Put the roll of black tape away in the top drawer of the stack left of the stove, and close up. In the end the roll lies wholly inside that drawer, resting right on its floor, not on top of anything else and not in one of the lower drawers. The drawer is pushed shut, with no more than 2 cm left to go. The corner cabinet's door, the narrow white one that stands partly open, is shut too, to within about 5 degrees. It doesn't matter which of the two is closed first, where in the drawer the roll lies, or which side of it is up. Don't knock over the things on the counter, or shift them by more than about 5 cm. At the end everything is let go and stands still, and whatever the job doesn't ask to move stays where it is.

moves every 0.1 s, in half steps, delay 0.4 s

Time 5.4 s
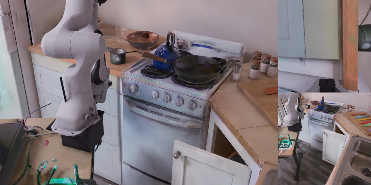C531 R460736668555528579517404522000e438602639

R496524502506490500500
R494516502504492500500
R498512502504494500500
R500512500
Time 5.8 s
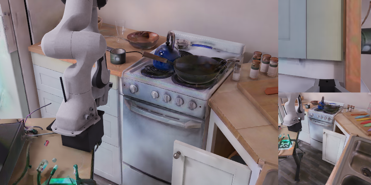C531 R461739668551523583512403520000e437607641

R502512500
R500512498
R498512498
R498508500
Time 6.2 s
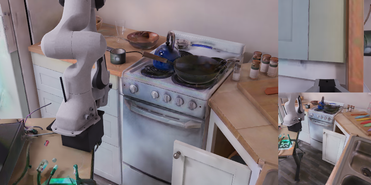C531 R461740668549522584511402519000e434610642

R498504500
hold
R500496502
R502496500
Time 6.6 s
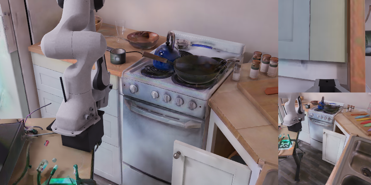C531 R461741668548521585510402518000e433611643

R502496500
R502496500
R500496500
R500496500
R500496500
R500496500
R500496500
R500496500
R500496500
R500496500
R500496500
R500496500
R518494523498498500500
R535492546496496498500
R552490565494496496500
R561490576492496495500e499478492
R555494573494498494500e492488495
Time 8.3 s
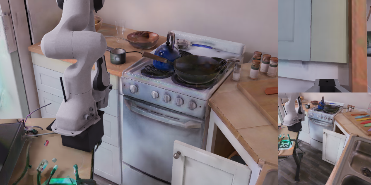C531 R461742668547521586510402518000e432612643

R542498565494498494500
R519504551494496494500
R507508538494496496500
R496510526496496496500e460512503
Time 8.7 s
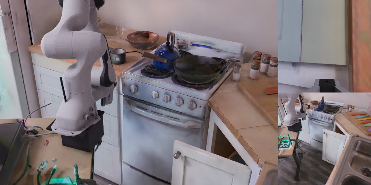C531 R468740676545522587510402519000e434610642

R491510519496498494500e454512503
R481510517496496494500
R475512518
R465516522498496498500
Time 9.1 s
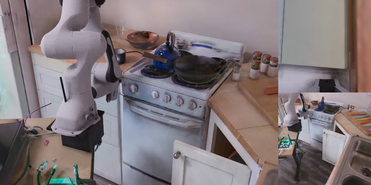C531 R473739684545522586510402519000e434608642

R458518527498496498500
R448520530498492498500e442522502
R432522537498490498500e434524500
R428522531498488498500
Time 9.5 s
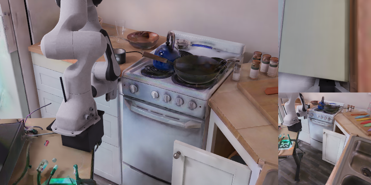C531 R470739686543523588508403521000e431608641

R424522527498488498500
R419520517498488500500
R412520508498486500500
R406518496496486502500e433510492
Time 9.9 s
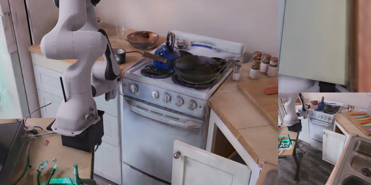C531 R470739686543523587508403522000e429608641

R399518485494486502500e431506491
R390516471492484505500
R385516464490484507500
R381514456488482507500
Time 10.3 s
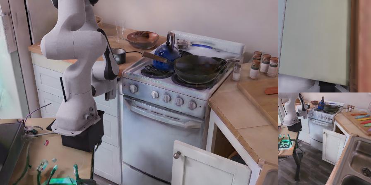C531 R470739686544524587508403522000e426608641

R379512452487484509500
R376510450487484509500
R376510450485484509500
R376508450485484509500
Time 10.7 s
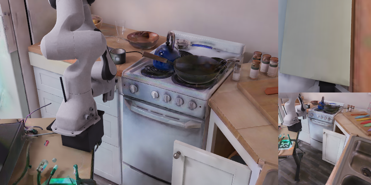C531 R467739681544526586509403525000e423607640

R377506452485486511500
R379506454485486511500
R379504454485484511500
R379502456487484511500
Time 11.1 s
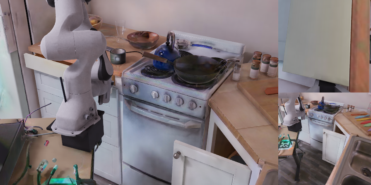C531 R462739672542531585510405530000e421605638

R379502456487484511500
R379500456487484511500
R379498458487484511500e468470474
R383498466489484511500e470472476
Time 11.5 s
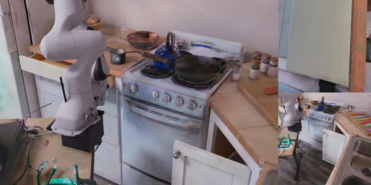C531 R456739663541539583513408536000e419601636

R390496473491484509500
R421500483495490508500
R451502489498498506500
R480504493500504506500
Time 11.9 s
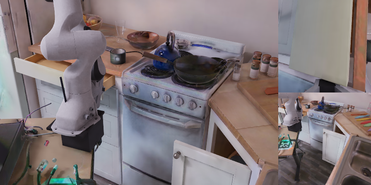C531 R451739654539545580516411542000e418599635

R503504490502508504500e520504507
R509492487496510506500e534480496
R515478485490510507500
R515464489477512516500
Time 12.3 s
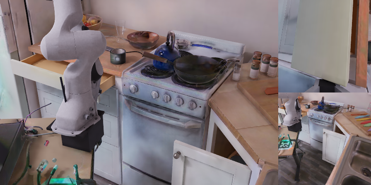C531 R448739649538549579518413545000e417597634

R510452495468510524500
R511436509466516526500
R515424521468522524500
R514420533475530520500
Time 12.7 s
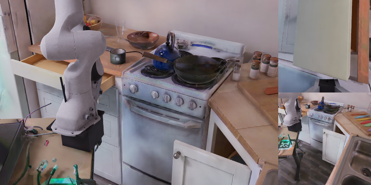C531 R449739647539552576523414547000e420595633

R511422545481538515500
R509448538488530507500
R502472524494516502500
R501494508496506498500
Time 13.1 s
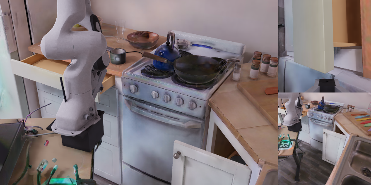C531 R450733648537569562540428557000e429582624

R502506498494504496500
R502508496494504496500
R502508498494502496500
R502508500494502498500
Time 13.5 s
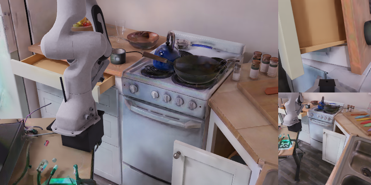C531 R451724654540574554552433553000e433573614

R500506502
R500506504
R502506504
R502506504
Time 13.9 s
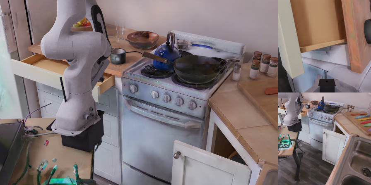C531 R451724653541574552552433553000e433573614

R502506500
R502506500
R502504500
hold
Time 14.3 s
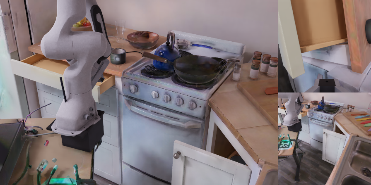C531 R451724653542575551552434554000e433573614

hold
hold
hold
hold
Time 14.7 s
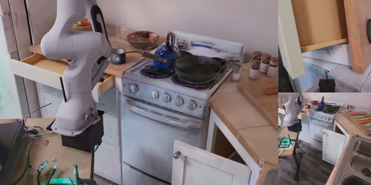C531 R451725653542575551552434554000e433573615

R493484513498514502535
R488470527496528506535
R481458543497536510526
R478444554499538512500
R484436559501540516500
R490434561503540518500
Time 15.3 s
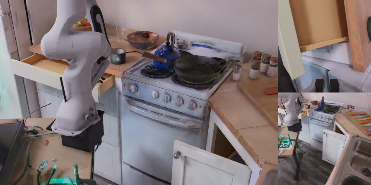C531 R451725653544576548555435553019e433573615

R498436564503538520500
R504440566503538520500
R511444567503538520500
R515448569503538522500
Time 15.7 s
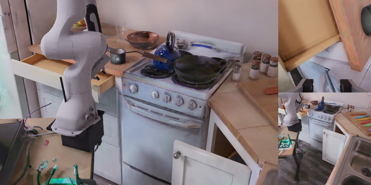C531 R449720662548581534570441541035e434572613

R519450571504538524500
R523452571504538524500
R521456569504538524500
R516460567504538524500
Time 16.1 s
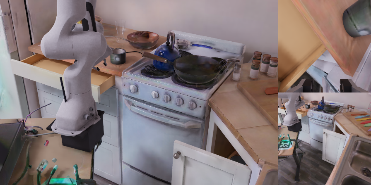C531 R450714673546586523583449523035e435571611

R510466565502538524500
R506472566500538524500
R506480564498536524500
R504488562496536524500
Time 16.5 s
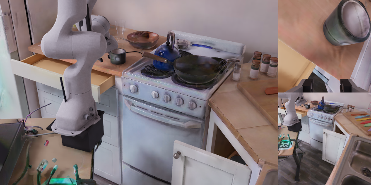C531 R454707686539591515592461503035e438571611

R504494560494536526500
R502498560492536527500
R497502540493524518500
R495502538493522518500
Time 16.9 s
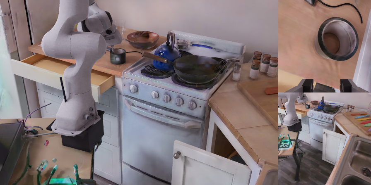C531 R457701697527596510595475483035e442571611

R492504533491520519500
R490500531491520519500
R491500523493512513500
R491500519493510511500
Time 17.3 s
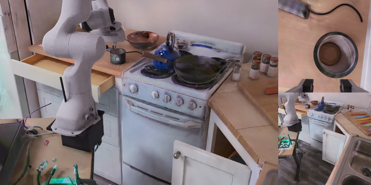C531 R459700706516598506593487466035e446574615

R489500513493510511500
R487498513493510511500
R487496513493510511500
R487496513493508511500
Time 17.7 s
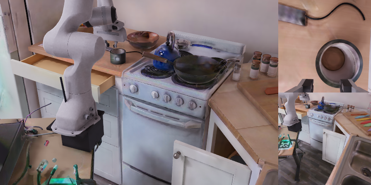C531 R459700711509600504590494457035e448577617

R487496513493508511500
R487498509495506508500
R486500505494502506500
R486500499494500504500
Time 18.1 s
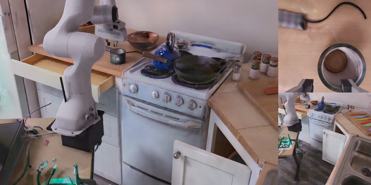C531 R460700714504600503587498451035e450578619

R484500495494498502500
R484498493494498502500
R484498493494498502500
R488496495
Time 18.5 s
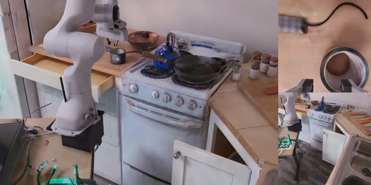C531 R460700716501600503585500448035e451579620

R494496496
R498498496
hold
hold
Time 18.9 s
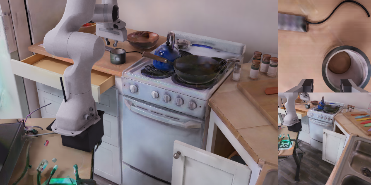C531 R459700716500600501585500448035e451580620

hold
hold
R504522504
R509540509
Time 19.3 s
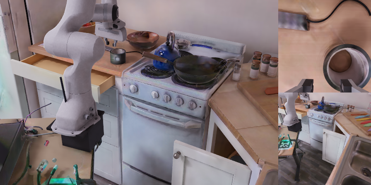C531 R458700715500600500585500448035e451580620

R509544511
R509552515
R509550517
R511546517
R511536515
R511530515504498496500
R511526513504498496500
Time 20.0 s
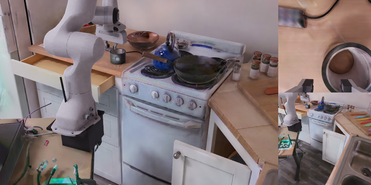C531 R458705715498600498585500448035e452582622

R511526513504498494500
R511526511506498494500
R511528511506498494500
R513528509504498494500
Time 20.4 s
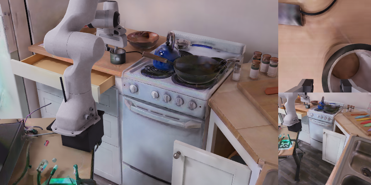C531 R458709716497600498585501447035e453585625

R513522509504498494500
R513514511503496492500
R511510511505496492500
R511508511505498492500
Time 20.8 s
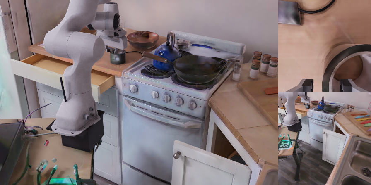C531 R458712716497600498585502447035e454587626

R511508509506498494500
R511508509504498494500
R509508507504498494500
R504506506
